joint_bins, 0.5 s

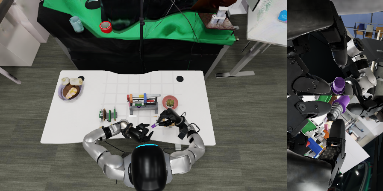R joints -20 -48 43 33 17 -78 -3, 223 -88 206, -23 92 -30, 47 38 80, 16, tips -8 76 126, 1 102 124, -44 50 62. L joints -54 53 -82 -14 107 11 69, 191 -34 206, 44 -85 -29, 90 40 18, 34, tips -15 -66 126, -15 -111 126, -52 -47 58. Camera 1 3 1077, 42 -2 -91, -8 -100 -2

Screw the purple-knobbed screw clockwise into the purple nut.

128 128 128 128 128 128 128 0 128 128 128 128 128 128 128 128 128 111 114 103 144 117 146 125 73 128 127 128 128 129 128 128 128 128
